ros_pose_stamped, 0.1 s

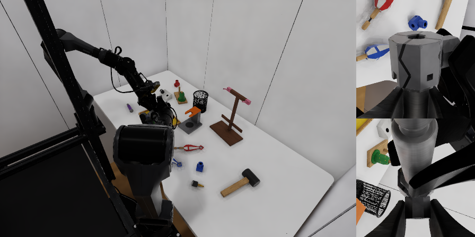R 249 1 217, 58 77 -26, -7 36 93, 20. L 211 21 206, 10 -79 -60, 14 -59 80, 18. Camera -83 -512 696, 46 59 -67, 79 -61 0
right_pose: {position: {x: 0.2493, y: 0.0008, z: 0.2170}, orientation: {x: 0.145, y: 0.780, z: 0.546, w: 0.267}}
right_gripper: {position: 0.0196}
left_pose: {position: {x: 0.2109, y: 0.0207, z: 0.2061}, orientation: {x: 0.891, y: 0.086, z: 0.014, w: 0.445}}
left_gripper: {position: 0.0176}

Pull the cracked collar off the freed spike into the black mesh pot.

right_pose: {position: {x: 0.2577, y: -0.0010, z: 0.2218}, orientation: {x: 0.156, y: 0.773, z: 0.551, w: 0.274}}
right_gripper: {position: 0.0000}
left_pose: {position: {x: 0.1924, y: 0.0162, z: 0.2051}, orientation: {x: 0.893, y: 0.068, z: -0.015, w: 0.445}}
left_gripper: {position: 0.0000}
